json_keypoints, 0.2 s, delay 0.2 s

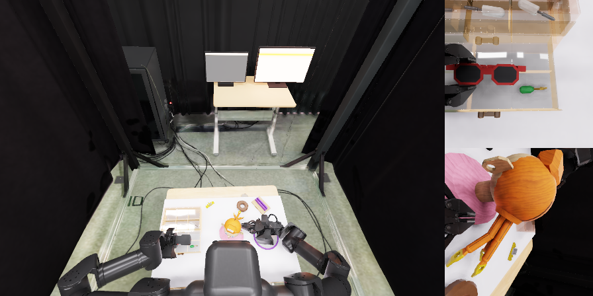R 400 -124 45, 23 92 -31, 97 -24 0, 0. L 318 269 53, 26 -15 -95, -96 0 -27, 30. Camera -42 38 1211, 68 -4 -73, -3 -100 2
{"right": {"points": [372.6, -234.9, 81.7, 390.6, -121.8, 44.5, 410.0, -126.7, 44.5]}, "left": {"points": [286.6, 287.1, 167.5, 294.1, 269.6, 46.4, 342.3, 269.4, 59.7]}}

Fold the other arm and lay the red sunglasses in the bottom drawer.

{"right": {"points": [372.6, -234.8, 81.4, 390.5, -121.7, 44.3, 409.9, -126.5, 44.4]}, "left": {"points": [286.6, 287.5, 153.7, 287.6, 269.5, 31.0, 347.8, 269.2, 47.4]}}
